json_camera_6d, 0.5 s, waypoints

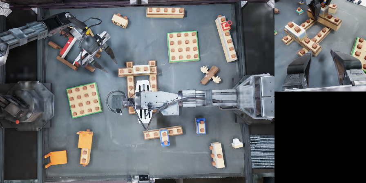R 30 43 802, -1 9 100, 3 100 -9, 31. L -104 -99 777, 62 66 43, -71 71 -7, 43. Camera 856, -1 -7 -100
{"right": {"position": [0.030, 0.043, 0.802], "rotation": [1.000, -0.027, 0.015, 0.028, 0.996, -0.085], "gripper": 0.031}, "left": {"position": [-0.104, -0.099, 0.777], "rotation": [0.346, 0.264, -0.900, -0.706, 0.705, -0.065], "gripper": 0.043}}

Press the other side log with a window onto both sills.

{"right": {"position": [0.031, 0.043, 0.805], "rotation": [1.000, -0.028, 0.001, 0.028, 0.996, -0.086], "gripper": 0.000}, "left": {"position": [-0.104, -0.099, 0.777], "rotation": [0.347, 0.263, -0.900, -0.706, 0.706, -0.066], "gripper": 0.045}}
